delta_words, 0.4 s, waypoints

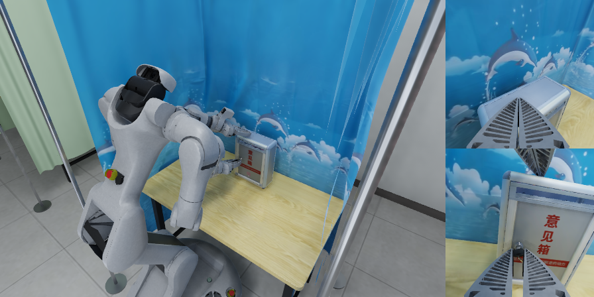R 85 908 1197, 63 33 71, 77 -16 -61, 20. L 139 749 1235, 85 45 27, 30 1 -95, 0. Camera 1050, 0 56 83, 100 0 0

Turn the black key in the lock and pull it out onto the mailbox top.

R right 2 down 2 tipnear 3 tipright 3 close 20 L left 4 down 12 near 5 tipnear 1 tipleft 1
